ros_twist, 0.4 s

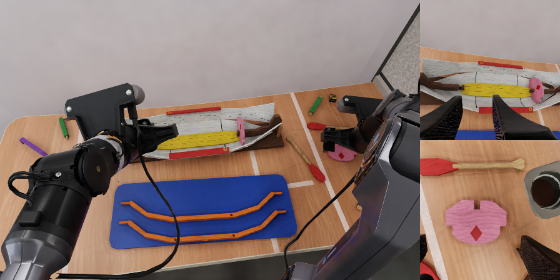R 305 -373 45, 26 -8 -96, -28 -96 0, 99. L 298 91 210, 73 -22 -65, -4 -96 28, 31. Camera -31 6 646, 56 -7 -83, -12 -99 0

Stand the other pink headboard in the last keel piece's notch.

right_twist: {linear: {x: 0.023, y: -0.007, z: -0.017}, angular: {x: 0.00, y: 0.00, z: 0.00}}
right_gripper: {position: 0.099}
left_twist: {linear: {x: 0.000, y: 0.000, z: 0.000}, angular: {x: 0.00, y: 0.00, z: 0.00}}
left_gripper: {position: 0.030}
